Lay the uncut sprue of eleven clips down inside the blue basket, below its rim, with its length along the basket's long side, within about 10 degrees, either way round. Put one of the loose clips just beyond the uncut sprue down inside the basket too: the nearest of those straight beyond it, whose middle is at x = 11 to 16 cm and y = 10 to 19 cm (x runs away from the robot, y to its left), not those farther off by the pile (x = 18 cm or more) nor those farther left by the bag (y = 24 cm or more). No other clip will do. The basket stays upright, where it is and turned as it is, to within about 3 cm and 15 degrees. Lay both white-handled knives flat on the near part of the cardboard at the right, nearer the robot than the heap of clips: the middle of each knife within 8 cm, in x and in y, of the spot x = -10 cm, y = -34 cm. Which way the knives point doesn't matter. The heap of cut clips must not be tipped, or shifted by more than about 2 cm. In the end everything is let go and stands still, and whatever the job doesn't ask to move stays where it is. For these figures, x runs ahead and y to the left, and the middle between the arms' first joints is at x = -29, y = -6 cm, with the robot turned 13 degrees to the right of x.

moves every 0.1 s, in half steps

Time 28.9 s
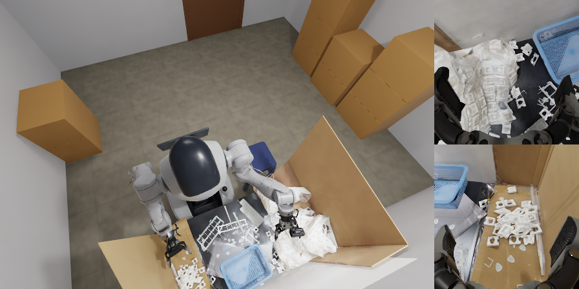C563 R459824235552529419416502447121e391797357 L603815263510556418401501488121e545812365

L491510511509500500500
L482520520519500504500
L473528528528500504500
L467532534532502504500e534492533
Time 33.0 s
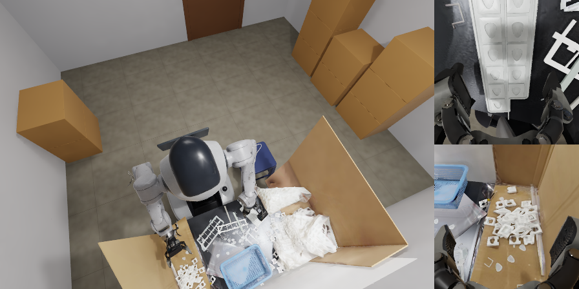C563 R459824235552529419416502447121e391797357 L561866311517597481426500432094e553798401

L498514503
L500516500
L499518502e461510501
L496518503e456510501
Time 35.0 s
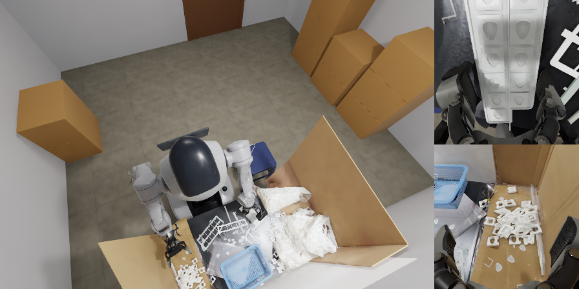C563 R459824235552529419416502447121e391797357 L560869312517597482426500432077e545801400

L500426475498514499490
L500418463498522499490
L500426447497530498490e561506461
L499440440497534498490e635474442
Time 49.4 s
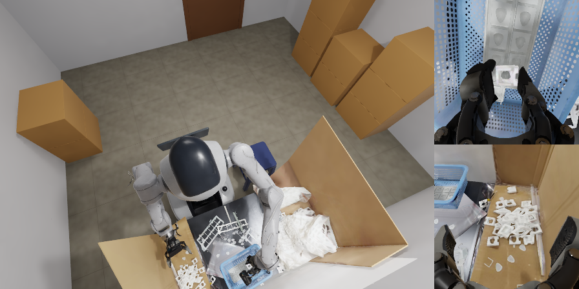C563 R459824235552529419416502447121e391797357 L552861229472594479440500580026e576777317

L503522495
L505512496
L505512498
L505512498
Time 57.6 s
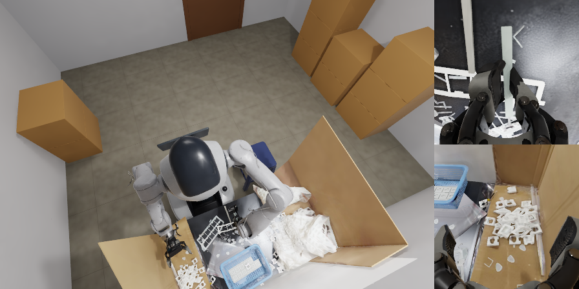C563 R459824235552529419416502447121e391797357 L537870298485594532591500541012e579744307

L502500501500500500518
hold
L500504500
L500506500
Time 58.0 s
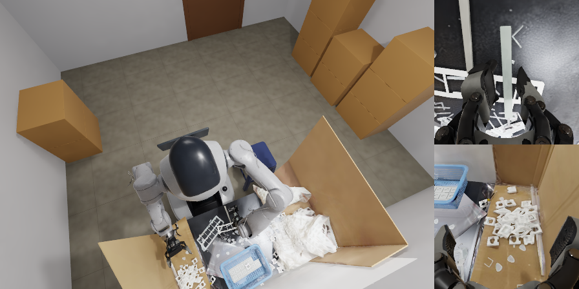C563 R459824235552529419416502447121e391797357 L538871298486594532591500541023e579744307

L500504500500500500477
L498502499500500500477
L500500500500500500489
L500500500500500500491
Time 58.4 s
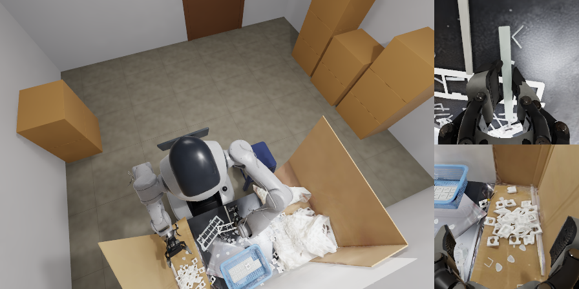C563 R459824235552529419416502447121e391797357 L538871298486594532591500541010e579744307

L498500499500500500491
L498500499500500500491
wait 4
R500486496497500498500 L492482498
R500470491495500497500 L486464497500496500491
R501454487491500495500 L469454490497492501491
R500444484488500493500 L460452485497490501491
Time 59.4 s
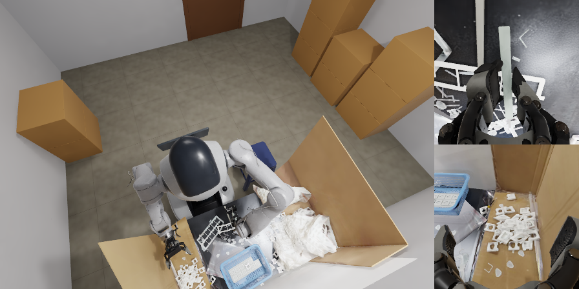C563 R459818234552524418415502447121e391797357 L534865297485594531589499545010e580742308

R499440481486500492500 L446460486499486502491
R500438479486500492500 L439472482499482502491
R500436479489500491500 L432484483501478503491
R501436482489500491500 L429490483501476503491e477508483
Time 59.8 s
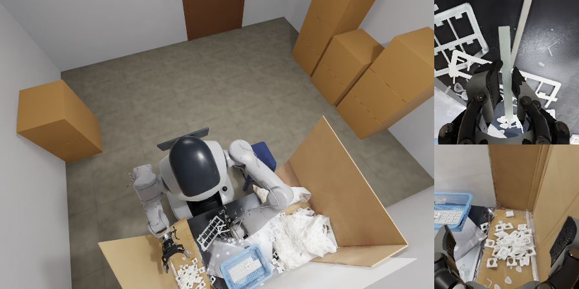C563 R458806230553514416415502447121e391799355 L522860294480594528582500558010e579742307

R499436481486500492500 L429496483499476502491e471506477
R500436479486500492500 L433498481498478499491
R500438479486500492500 L431498484500476500491
R501440482488500493500 L428498485501476503491
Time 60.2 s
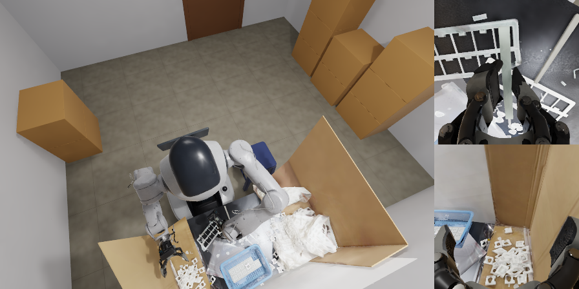C563 R458794226554504416416502446121e392801352 L509860290476594524570500572010e574745303

R501450487490500494500 L429498483501476503491e466510479
R500456488491500495500 L428500481499474502491e461506476
R499476493495500497500 L434500484500476500491
R499488497 L433498485502476501491
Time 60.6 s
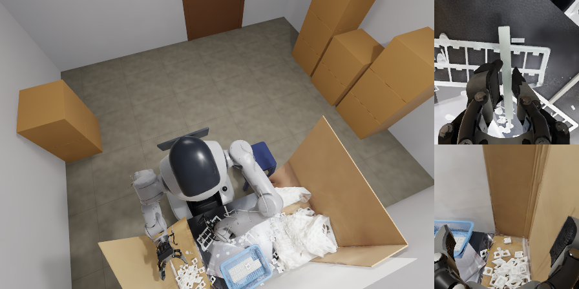C563 R458787224554498416416502446121e393803349 L495861286471594519555500584010e567748300

L429498483500476500491
L427498482499476502491
L428498485501476503491
L431498484502474501491
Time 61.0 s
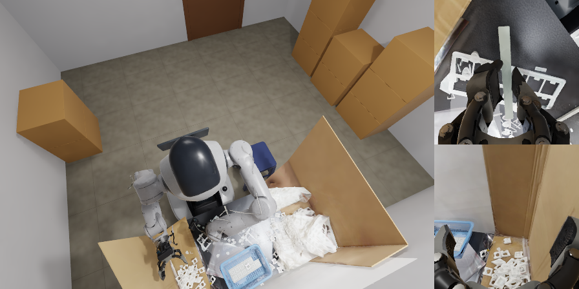C563 R458787224553498416416502446121e393803349 L482861283469594513538500593010e560752297

L429498483500474500491e468538496
L427498482499476502491e469540499
L425498486500476504491
L428498485501476503491
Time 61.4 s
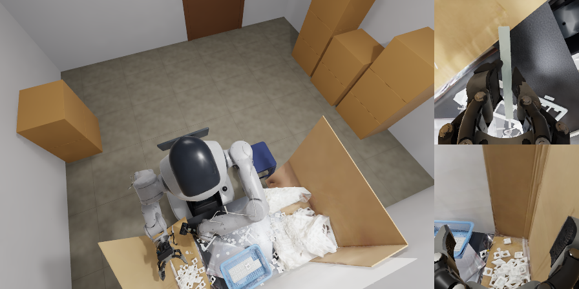C563 R458787224554498416416502446121e393803349 L468861279467594506520500598010e553759296

L428498485502474501491
L428498485502474501491
L427498487501478503491
L428500485499478502491e456546510
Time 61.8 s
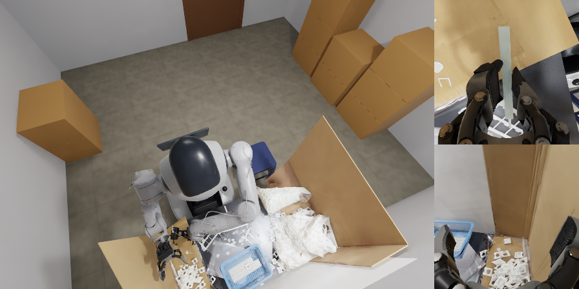C563 R458787224554498416416502446121e393803349 L455862275466594500501501600010e543765296

L433506485501482503491e453550515
L436508492503488504491
L459506491500492500491
L467510493
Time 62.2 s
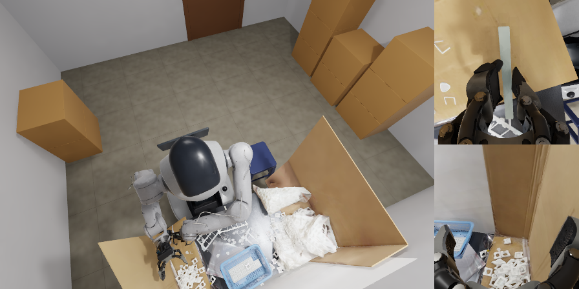C563 R458787224554498416416502446121e393803349 L444864273466594497493500600010e534771298

L472514493e473528515
L474514497e478530515
L478510499
L485506498
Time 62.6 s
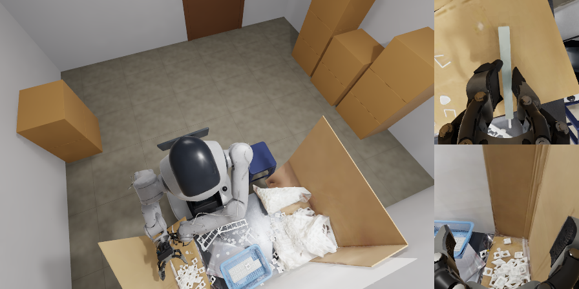C563 R458787224554498416416502446121e393803349 L440867272466594497493500600010e529776300

L489506496
L490508497
L491510500e492522514
L491510500e493526517
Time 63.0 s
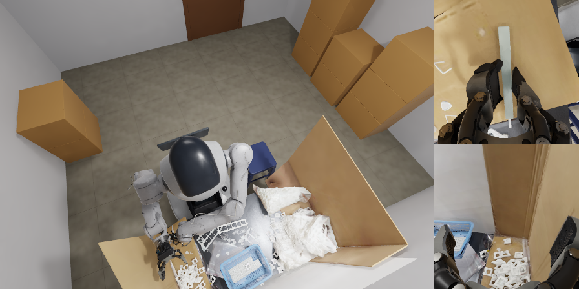C563 R458787224554498416416502446121e393803349 L439869272467594497494501600010e527778301

L488508500
L494504499502498501517
L496500500501498503517
L498500499501498503513
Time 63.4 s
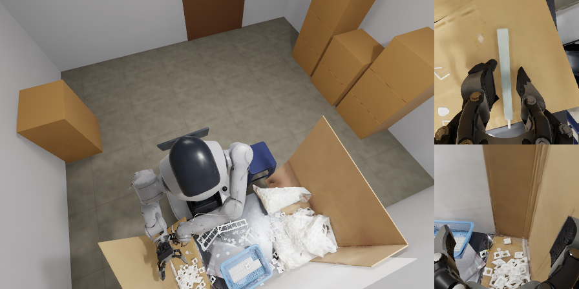C563 R458787224554498416416502446121e393803349 L437869272465594498493500600024e526779303

hold
hold
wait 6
L508484502499502497500
L513466505499504497500
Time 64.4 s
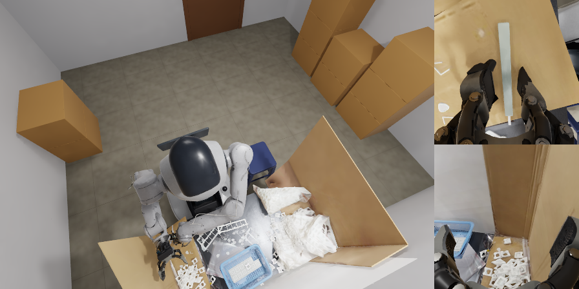C563 R458787224554498416416502446121e393803349 L439868272467594498493500600025e528779302

L519452511499508502500
L526450515501510503500e553494495
L542462519500516500500e559498501
L545470525499520502500
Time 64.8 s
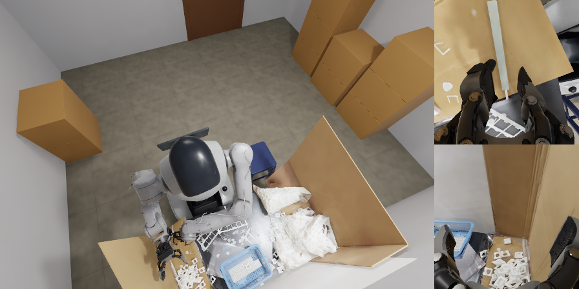C563 R458787224554498416416502446121e393803349 L447860275466594501502500600026e539777301

L552484526499524502500
L555490524499526502500
L559496526500528500500
L561498527500528500500
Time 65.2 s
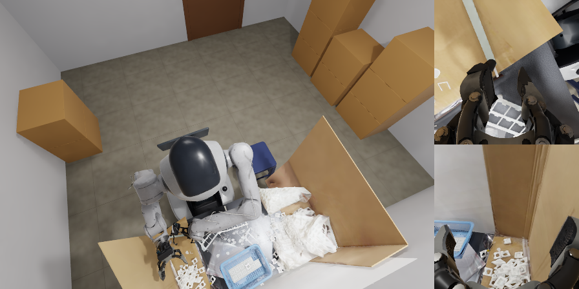C563 R458787224554498416416502446121e393803349 L459859280467594507520500598026e550774301

L559500526500528500500e550496512
L561500527500528500500e549496516
L555498528501528503500
L558498528499528502500
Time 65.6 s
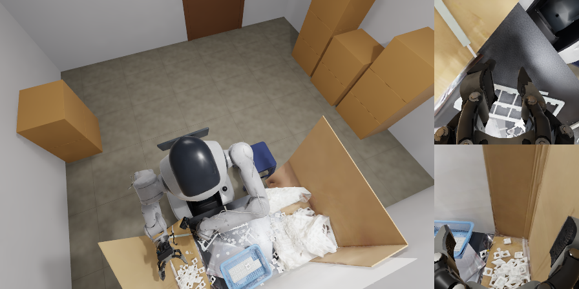C563 R458787224554498416416502446121e393803349 L471860285468594514540500592026e560772304

L559500526500528500505
L558500528500528500505
L559500526500528500500
L560500529500528500500e530456499
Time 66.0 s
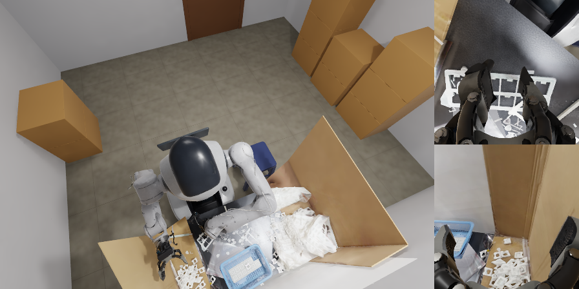C563 R458787224554498416416502446121e393803349 L484860291472594520558500582030e569769307

L561498527500528500500e528450495
L566500525499530497500
L563500526501528498500
L560500529500528500500
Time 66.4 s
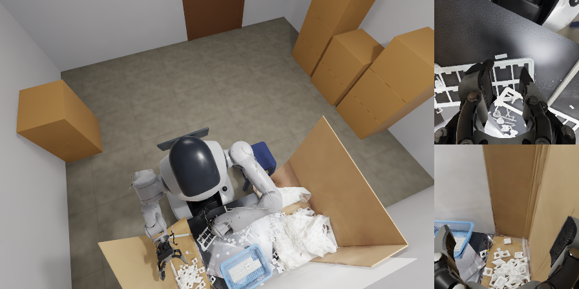C563 R458787224554498416416502446121e393803349 L497860296477594525573500568030e575761308

L560500529500528500500e518450496
L560500531500528500500e510438490
L566500525499530497505
L560500524501526498505
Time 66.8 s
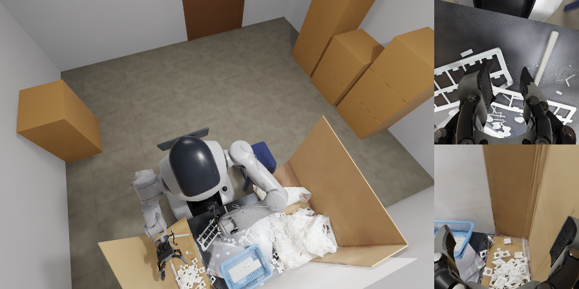C563 R458787224554498416416502446121e393803349 L509861302482594529585500552033e578752307

L537498516501516498500
L531498515501514498500e485452482
L528498516500516500500e479446477
L535500515499516497500
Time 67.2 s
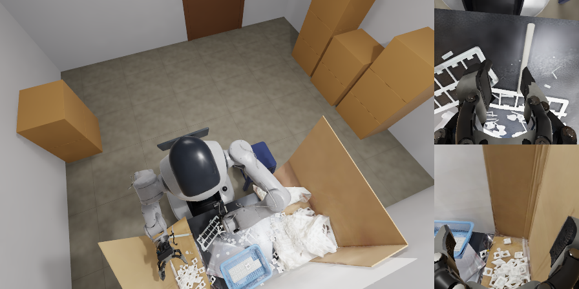C563 R458787224554498416416502446121e393803349 L516861304485594531590500543034e577744306

L524500514501512498500
L513498510503508499500e484474487
L510498508500506500500e481472485
L515498506499508497500
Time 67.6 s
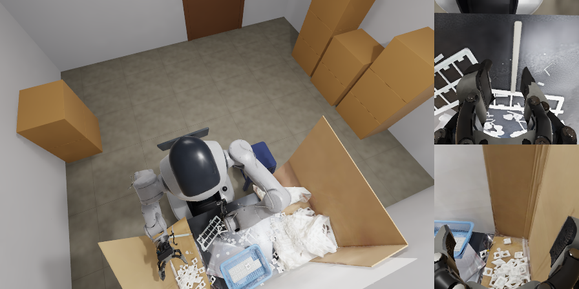C563 R458787224554498416416502446121e393803349 L519861305487594531592500539034e575740304

L513498510501508498500
L510498510502508501500
L510500510500506500500
L510500508500504500500e488484493
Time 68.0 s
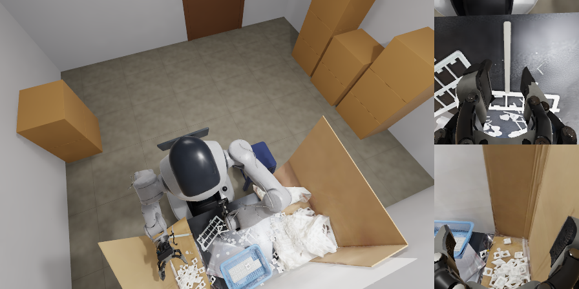C563 R458787224554498416416502446121e393803349 L521861307488594532594500535034e575739304

L504498505e486486492
L503498504
L498498503
L497498505
L497498505
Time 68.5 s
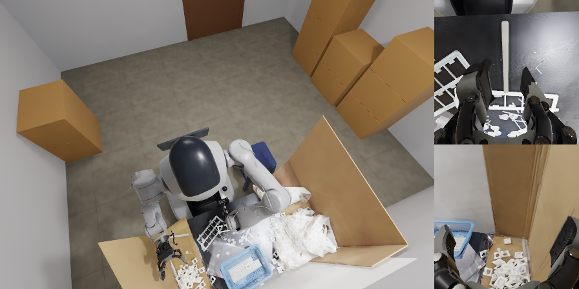C563 R458787224554498416416502446121e393803349 L522861307488594532594500534034e574737303

L498498503
hold
hold
L499516502500502500496
L499530502
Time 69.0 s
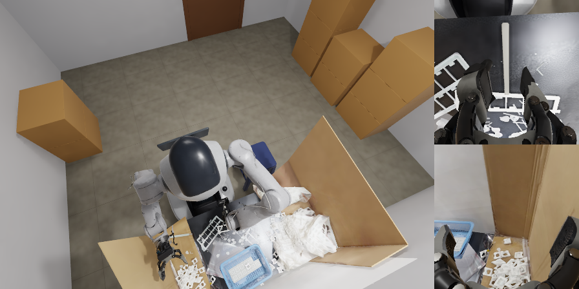C563 R458787224554498416416502446121e393803349 L522863307488594532594500533032e573738303

L499528502
L500522500
L501520498
L501520498
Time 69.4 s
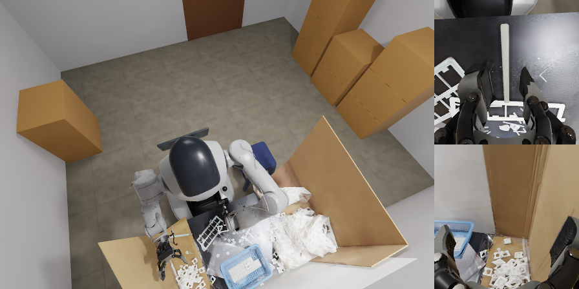C563 R458787224554498416416502446121e393803349 L522867308488594533594500533031e572742302

L500518500
L500516500
L501510498
L499510497
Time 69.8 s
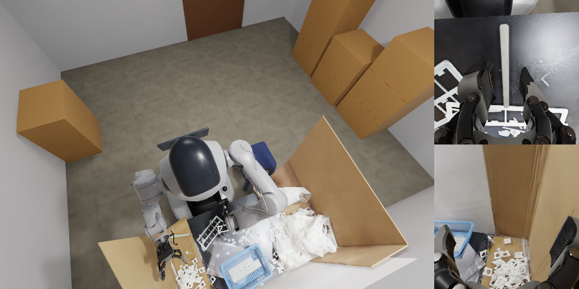C563 R458787224554498416416502446121e393803349 L522870308488594533594500533031e571744302

L499514497
L501512498
L501506498500500500469
L501502498500500500469
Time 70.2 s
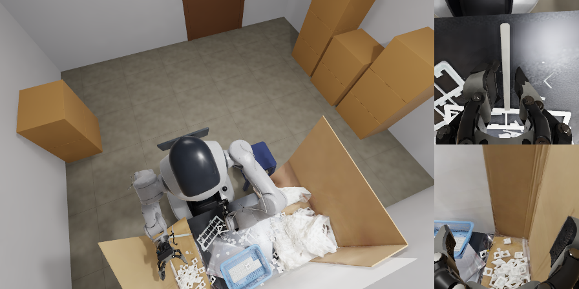C563 R458787224554498416416502446121e393803349 L521871308488594533594500533014e571745301

L501500498500500500482
L501500498500500500490
L501502498500500500490
L501502498500500500490
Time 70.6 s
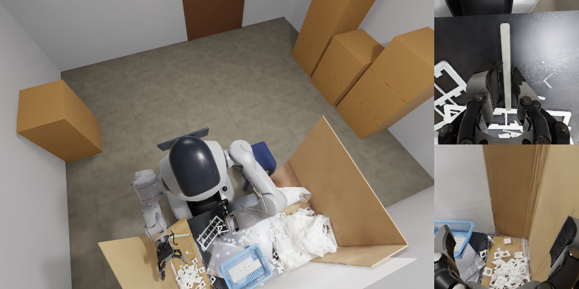C563 R458787224554498416416502446121e393803349 L522871308488594533594500533011e571745301

hold
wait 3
L495482497
L489464491498496499490
L473452483500490500490
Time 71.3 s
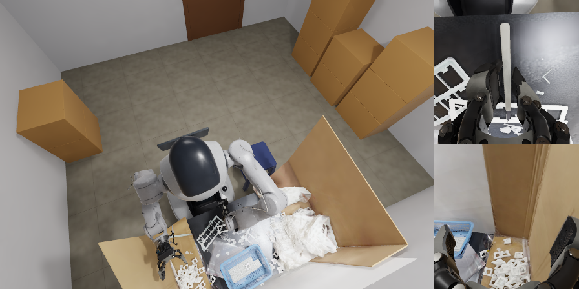C563 R458787224554498416416502446121e393803349 L520867307489594533594499535011e571743301

L464450478500486500490
L452462471499482502490
L444472469499478502490
L442484465499472502490e479502488
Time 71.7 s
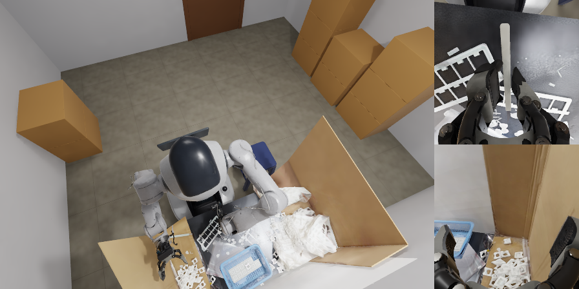C563 R458787224554498416416502446121e393803349 L511860301484594530587499549011e570741301

L437492465499470502490e472504484
L441498462498470499490
L435500464499470502490
L434500466501470503491
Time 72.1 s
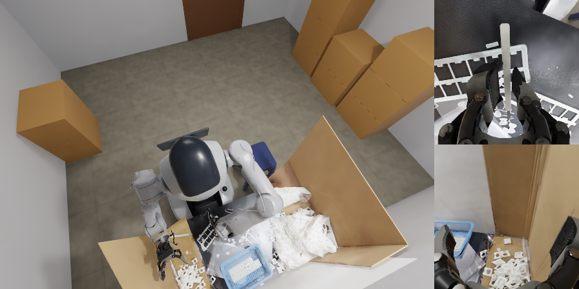C563 R458787224554498416416502446121e393803349 L499860293478594525573499568011e565744298

L434498466501468503490
L435498464499468502490
L436500467499470502491e467514486
L436500467499470502491e466516488
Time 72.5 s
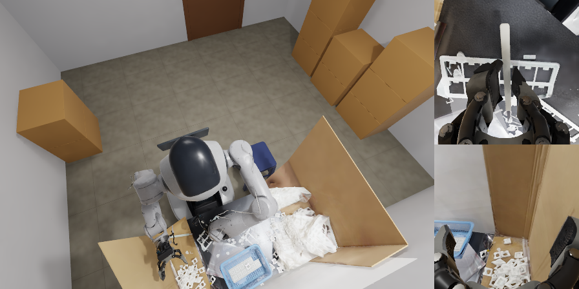C563 R458787224554498416416502446121e393803349 L487861286472594519555500583011e560748296

L437500465500470500491
L435498464502468501491
L434498466501468503491
L436498467499470502490
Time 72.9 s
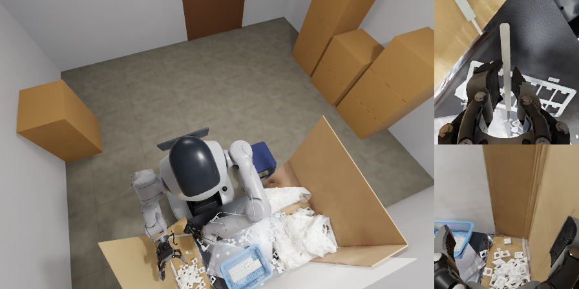C563 R458787224554498416416502446121e393803349 L475861278468594511534500594011e553753295

L436500467500470500491e470538500
L434498466501468503490e471542502
L432498469503468504490
L435500468501470503491
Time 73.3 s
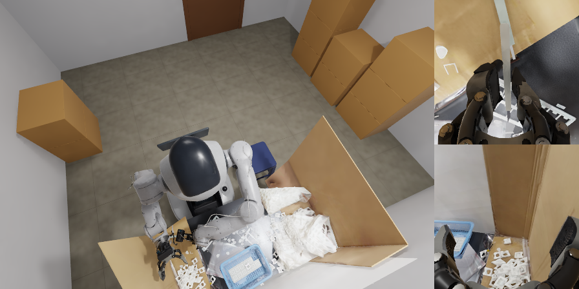C563 R458787224554498416416502446121e393803349 L463861270467594504511500599011e546760295

L434500466499470502491
L439506470502476501491e456544510
L446508474501484503491e458546513
L460506485501488503491
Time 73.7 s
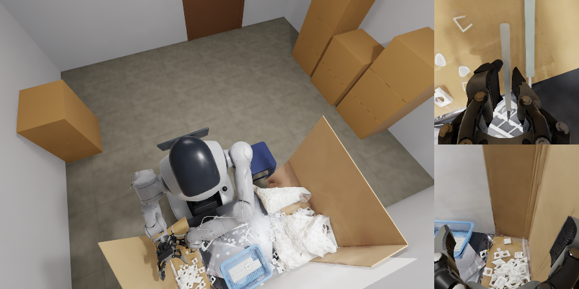C563 R458787224554498416416502446121e393803349 L453863264466594498496500600011e537767296

L470510488502494501491
L473514487502496501491
L476514489
L481512494e482528513
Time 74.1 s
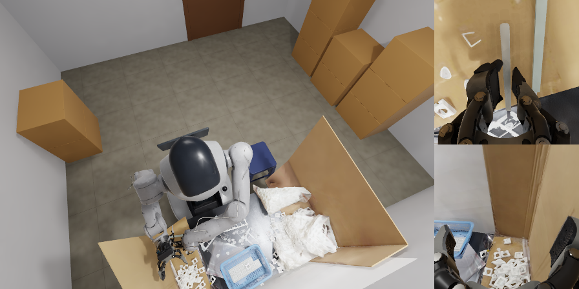C563 R458787224554498416416502446121e393803349 L448866261467594498494500600011e531770297

L487506495e492526514
L487504499
L489506499
L490510497
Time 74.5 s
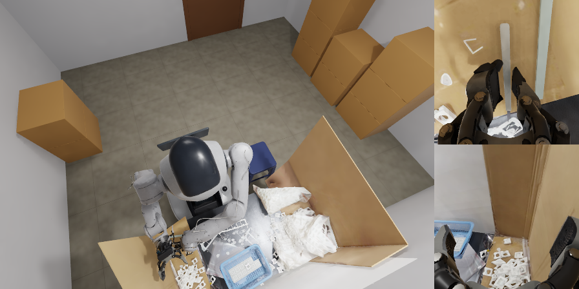C563 R458787224554498416416502446121e393803349 L446868261466594498493500600011e529773299

L490512497
L490510497e489520512
L493504501499500502517e497518510
L494500503501498503517
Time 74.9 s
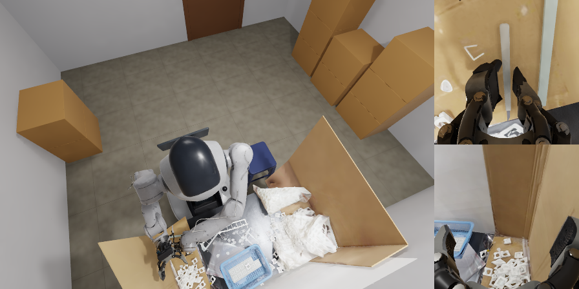C563 R458787224554498416416502446121e393803349 L445869260466594497493500600018e527776300

L499500502502498501513
hold
hold
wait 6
L506476501500500500506
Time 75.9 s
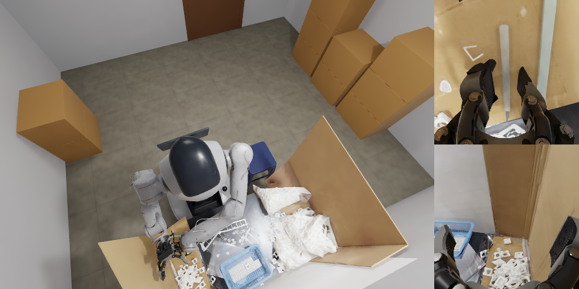C563 R458787224554498416416502446121e393803349 L445869261466594498492499600027e528775300

L514454503500500500506
L521430503499502502518
L529422505499502502516
L533430502497502501523e563488498
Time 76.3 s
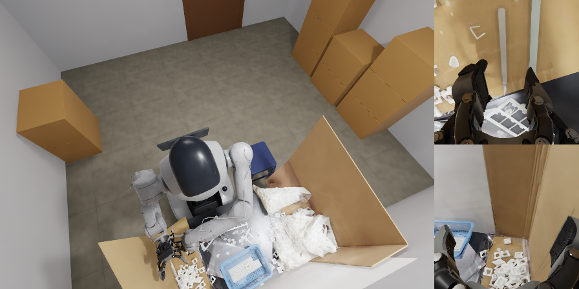C563 R458787224554498416416502446121e393803349 L451856262467594498493500600048e538771298

L534440505497502501516e557496504
L515466506500500504509
L502486501
L496496500
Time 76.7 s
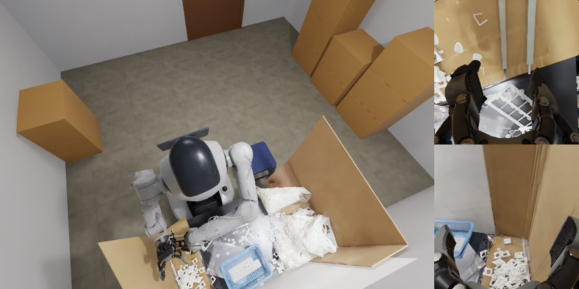C563 R458787224554498416416502446121e393803349 L455851262466594498493500600059e544771298

L496496500
L496496500
L496496500
L496496500
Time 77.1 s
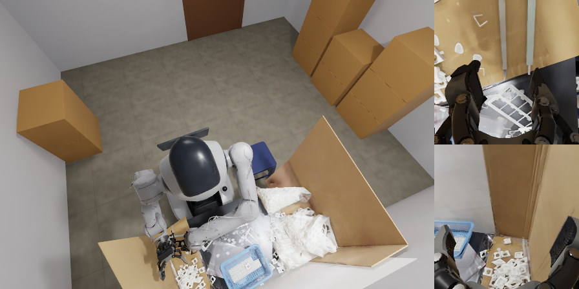C563 R458787224554498416416502446121e393803349 L455851262466594498493500600059e544771298

hold
hold
hold
hold
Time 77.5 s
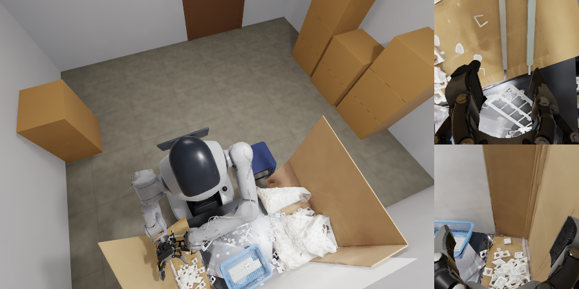C563 R458787224554498416416502446121e393803349 L455851262466594497493500600059e544771298

hold
hold
hold
hold
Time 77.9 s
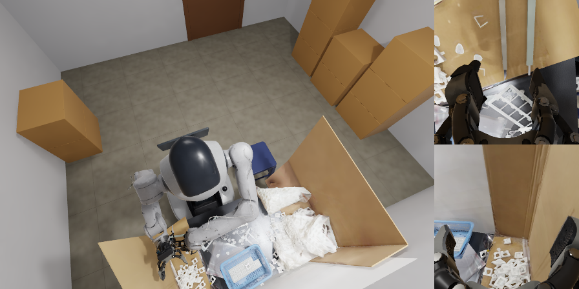C563 R458787224554498416416502446121e393803349 L454851262466594497493500600059e544771298

done
